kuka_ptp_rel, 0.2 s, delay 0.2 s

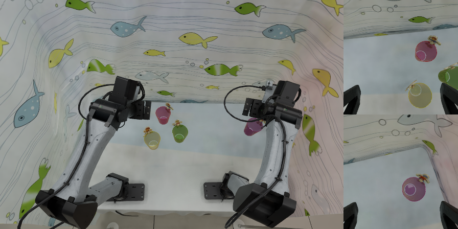R joints -25 65 69 -57 -4 -8, 274 -343 259, 58 -19 -79, -27 -96 3, 97. L joints -19 66 74 -63 -7 -10, 278 155 273, 58 -8 -81, -13 -99 0, 98. Camera -108 27 891, 50 -2 -87, -2 -100 2

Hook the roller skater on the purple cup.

R: PTP_REL {A1 -0.29, A2 0.11, A3 0.08, A4 0.26, A5 0.05, A6 0.06}
R: GRIP(98.2)
L: GRIP(98.0)
